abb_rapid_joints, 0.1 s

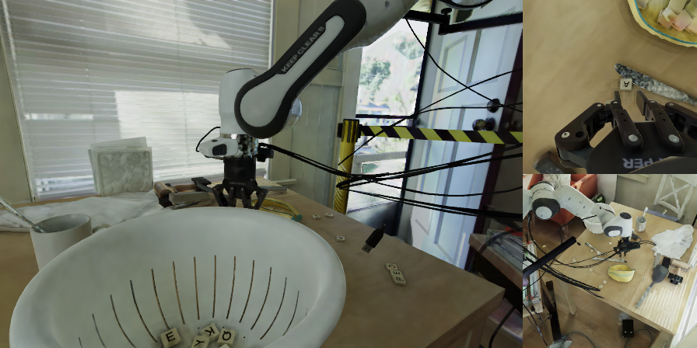R joints -9 45 1 -93 -3 137 -94, 681 -100 33, 0 -1 -100, -100 3 0, 30. Camera 498 451 291, 23 -95 -23, -97 -24 2
MoveAbsJ [-8.8,44.7,0.6,-92.6,-2.9,137.3,-93.9], vmax, fine, tool0;
g_MoveTo 30.3;

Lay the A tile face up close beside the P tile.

MoveAbsJ [-9.1,45.4,0.8,-92.0,-2.5,137.0,-94.6], vmax, fine, tool0;
g_MoveTo 29.8;
